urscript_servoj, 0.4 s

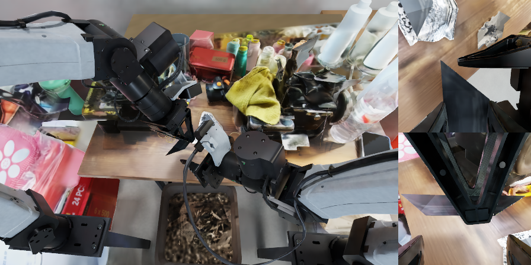R joints 59 91 18 51 -2 0, 191 14 83, 46 80 -38, 87 -50 0, 70. L joints -39 95 69 -51 28 -13, 212 36 121, -15 -49 -86, -44 -74 50, 35. Camera -14 -29 515, 51 7 -86, 7 -100 -4
servoj([1.0252, 1.5935, 0.3111, 0.8901, -0.0269, -0.0039]) # right
rq_move(73) # right
servoj([-0.6779, 1.6570, 1.2002, -0.8937, 0.4945, -0.2324]) # left
rq_move(165) # left

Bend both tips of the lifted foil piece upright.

servoj([1.0318, 1.6005, 0.3145, 0.9077, -0.0236, -0.0011]) # right
servoj([-0.6779, 1.6570, 1.2002, -0.8937, 0.4945, -0.2310]) # left
rq_move(175) # left
